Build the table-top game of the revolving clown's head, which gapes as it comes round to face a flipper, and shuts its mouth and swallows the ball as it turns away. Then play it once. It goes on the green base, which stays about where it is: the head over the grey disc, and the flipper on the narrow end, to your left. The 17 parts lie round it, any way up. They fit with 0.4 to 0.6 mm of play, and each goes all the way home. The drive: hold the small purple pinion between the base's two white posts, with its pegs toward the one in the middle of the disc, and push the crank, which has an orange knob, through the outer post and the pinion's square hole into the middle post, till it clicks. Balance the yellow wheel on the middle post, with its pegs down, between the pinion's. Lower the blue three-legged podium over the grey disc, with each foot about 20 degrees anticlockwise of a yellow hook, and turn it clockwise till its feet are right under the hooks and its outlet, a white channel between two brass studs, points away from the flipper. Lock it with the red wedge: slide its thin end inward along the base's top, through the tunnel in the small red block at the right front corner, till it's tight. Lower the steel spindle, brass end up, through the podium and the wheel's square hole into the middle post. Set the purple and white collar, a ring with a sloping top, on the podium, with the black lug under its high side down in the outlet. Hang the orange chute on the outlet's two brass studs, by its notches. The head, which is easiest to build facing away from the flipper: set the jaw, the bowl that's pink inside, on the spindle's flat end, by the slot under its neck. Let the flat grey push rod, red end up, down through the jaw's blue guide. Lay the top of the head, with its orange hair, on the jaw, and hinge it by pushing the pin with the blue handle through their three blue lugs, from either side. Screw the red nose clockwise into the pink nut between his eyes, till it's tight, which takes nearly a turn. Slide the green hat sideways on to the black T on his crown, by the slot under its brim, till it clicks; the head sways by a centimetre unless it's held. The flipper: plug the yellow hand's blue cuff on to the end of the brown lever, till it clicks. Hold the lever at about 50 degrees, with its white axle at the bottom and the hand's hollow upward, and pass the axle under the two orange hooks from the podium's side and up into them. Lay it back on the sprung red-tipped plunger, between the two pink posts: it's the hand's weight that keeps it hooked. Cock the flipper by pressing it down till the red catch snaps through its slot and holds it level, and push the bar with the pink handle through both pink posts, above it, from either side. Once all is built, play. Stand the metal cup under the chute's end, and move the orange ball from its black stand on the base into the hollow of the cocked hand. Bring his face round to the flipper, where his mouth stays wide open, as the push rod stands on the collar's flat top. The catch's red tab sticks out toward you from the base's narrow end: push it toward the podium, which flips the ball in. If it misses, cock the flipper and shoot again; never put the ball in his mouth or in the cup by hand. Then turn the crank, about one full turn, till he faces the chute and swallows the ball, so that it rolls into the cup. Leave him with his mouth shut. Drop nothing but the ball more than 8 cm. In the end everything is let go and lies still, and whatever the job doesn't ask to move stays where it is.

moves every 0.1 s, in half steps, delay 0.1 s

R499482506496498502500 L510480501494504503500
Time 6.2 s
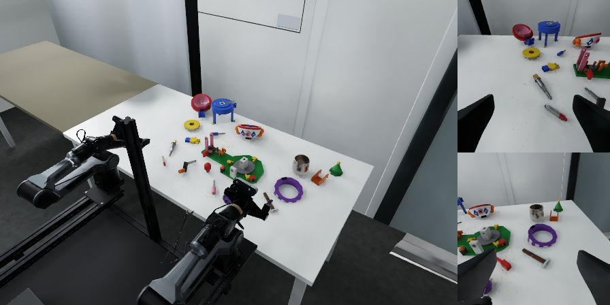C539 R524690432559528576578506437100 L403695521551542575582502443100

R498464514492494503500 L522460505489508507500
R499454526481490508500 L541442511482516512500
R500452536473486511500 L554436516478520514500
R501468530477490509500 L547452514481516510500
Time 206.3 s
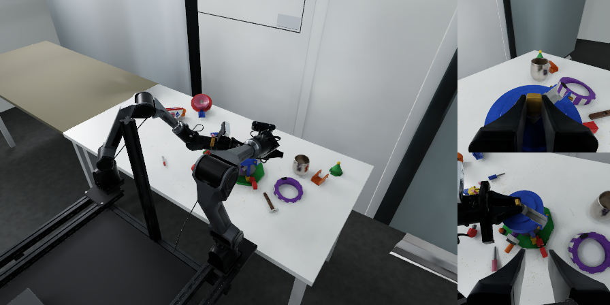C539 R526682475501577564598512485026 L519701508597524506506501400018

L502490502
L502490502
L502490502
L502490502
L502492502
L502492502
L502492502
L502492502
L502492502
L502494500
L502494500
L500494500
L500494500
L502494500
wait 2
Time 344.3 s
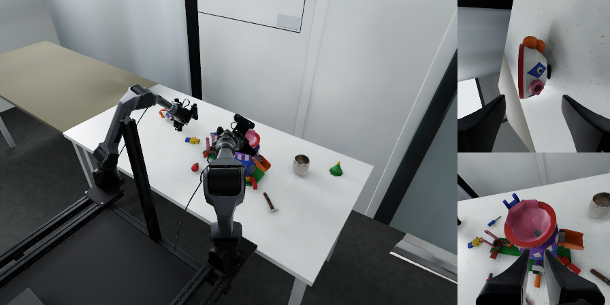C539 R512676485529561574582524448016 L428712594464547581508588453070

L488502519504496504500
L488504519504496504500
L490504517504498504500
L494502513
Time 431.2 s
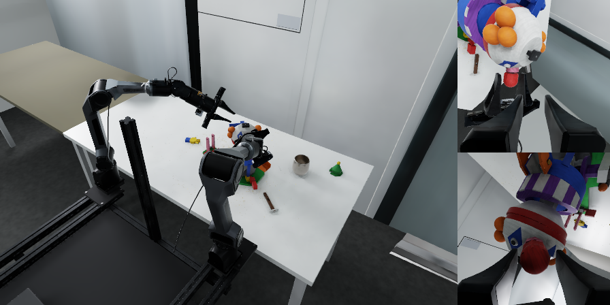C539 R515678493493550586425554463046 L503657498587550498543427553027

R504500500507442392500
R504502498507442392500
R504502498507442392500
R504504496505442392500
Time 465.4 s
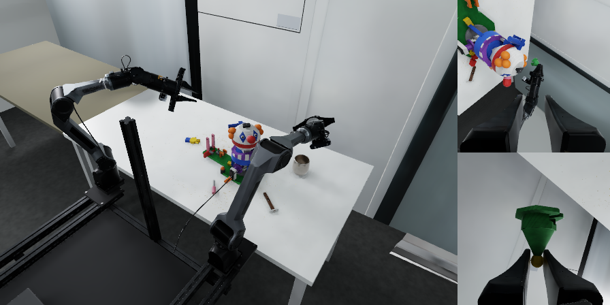C539 R584677526515544588406534499014 L469642512589543518527421555027

R437452505498478484490 L494494536528496503500
R427446502498476480490 L493494541532496504500
R448456500498482484490 L494496532526498503500
R442458499498480484490 L494498532526498503500
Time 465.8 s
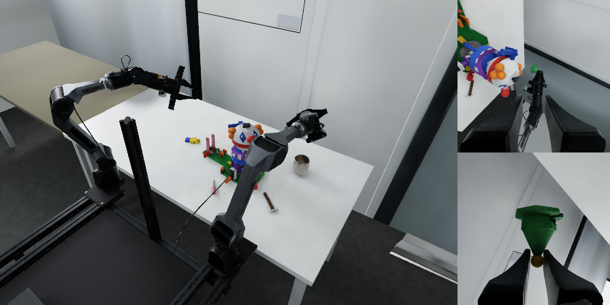C539 R575670527509544589410542489014 L468641517588541524528415544027

R434458498498478482490 L494502536528498505500
R424450495498476480490 L493502539532496506500
R446460496500482484490 L495502530524496505500
R442460493500480484490 L497502530525498507500
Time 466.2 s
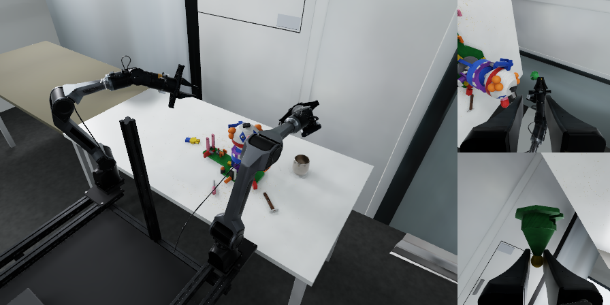C539 R565664527503544590415549479014 L467641521587539530529410533027

R435460490500478482490 L496502534527498507500
R425456487499476478490 L496504538531498508500
R445464490500482484490 L497506530523498507500
R439466489500480484490 L499506530523498507500
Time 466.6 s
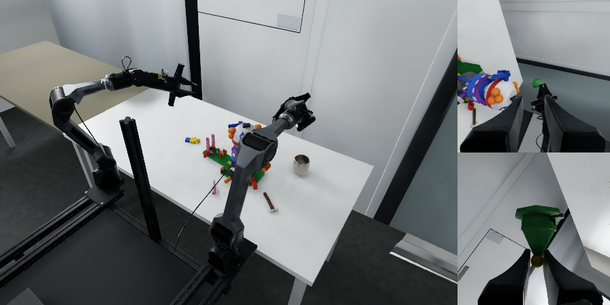C539 R555658527497543590423556471014 L467640525586537535531407521027

R431464486500478482490 L498506532527498509500
R425462483499476478490 L498508534531498510500
R420458479501474476490 L498508536533500512500
R414458476501472476490 L498508536535500512500
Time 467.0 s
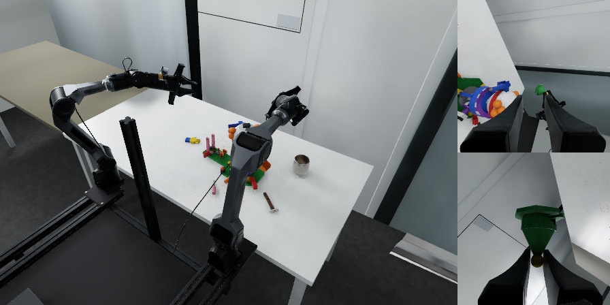C539 R545652525491544589432563462014 L466640529585535540535406507027

R418462474501474476490 L498506534535500512500
R419466472501472476490 L498506532535500512500
R419470468499472474490 L500506532535502514500
R425474469499474476490 L501506530533502514500
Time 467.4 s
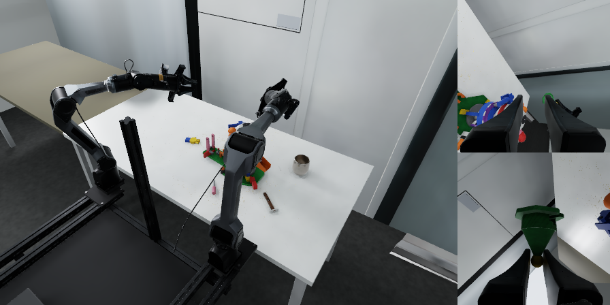C539 R531647521483545588446571454014 L466640533583531546540409490027

R423478467499474476490 L501506528533502514500
R420480462501472476490 L501506526533502512500
R428486465501474478490 L501506524531502512500
R428488461501472476490 L501506524533502514500
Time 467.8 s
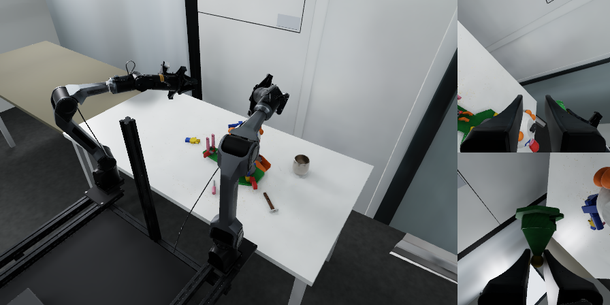C539 R519643516476547585462576447014 L465640536583528549544414474027

R424492459499472474490 L501504524535502514500
R434494462501474476490 L501506522531502514500
R432498458499472476490 L502506520533504514530
R431504456499470476490 L502506518537506514530
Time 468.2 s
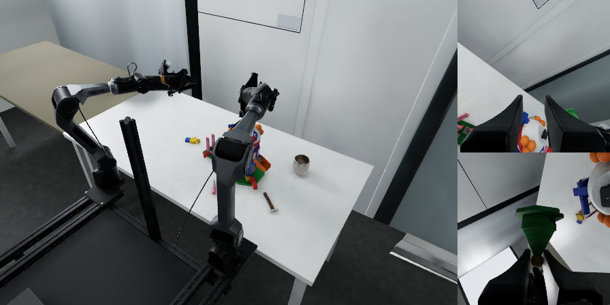C539 R507642511469550581479579443014 L465640539582525552549422460041

R442506461499474478490 L502506516531506514516
R440514459499472478490 L504506517533506514500
R437522454499470476490 L504508517534506516500
R448520460498474480490 L504508515529506513500
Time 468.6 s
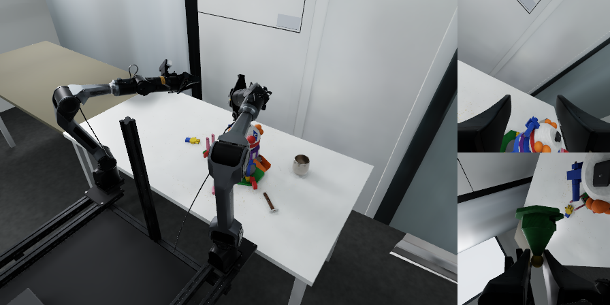C539 R497644505464555575497580440014 L466641541582521553552434445056

R448528460496472479490 L505508513529508513500
R445538457495470477490 L505508511533510514500
R454536462496474479490 L505508509527508511500
R456546465494474479490 L507510507525510513500
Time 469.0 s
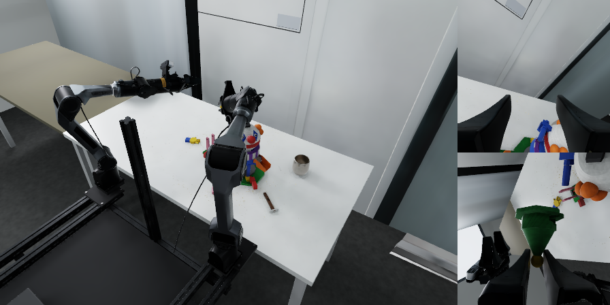C539 R488649499458561568515578439014 L466641542583517554554449433056

R458554465492472481490 L507510505527510513500
R462554467492474481490 L507512505525508513500
R464562468490474483490 L508514503525508513500
R467570470488474482490 L508514501525508513500
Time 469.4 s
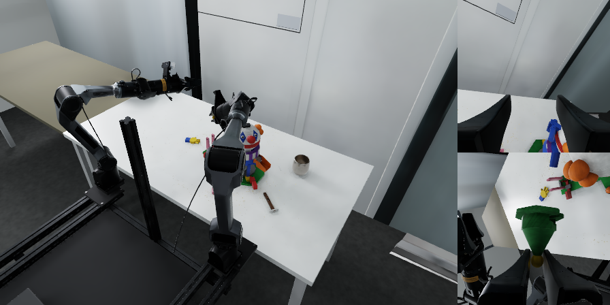C539 R482658494456568558530573438014 L467641542584515552553463424056

R469576470488474484490 L508514501527510513500
R471582470486474484490 L508514499529510513500
R475588473484476486490 L508516497528510515500
R479590475484478486490 L508516497528510515500
